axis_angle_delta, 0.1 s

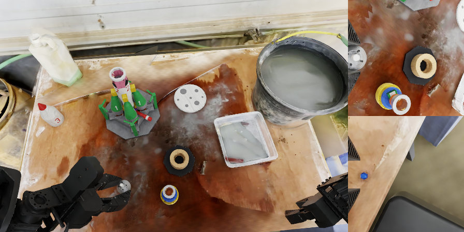R 171 -359 50, 1 0 -100, -47 88 0, 38. L 255 128 137, 29 -39 -87, -81 -59 -1, 35. Camera 155 -5 761, 44 -3 -90, -7 -100 0

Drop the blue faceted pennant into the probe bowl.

right position: 0.0 -0.1 -0.7; rotation: -0.63 -0.76 -0.19 0.2; gripper: 3.7
left position: 0.0 -0.1 0.1; rotation: -0.92 -0.03 -0.40 0.3; gripper: 0.0
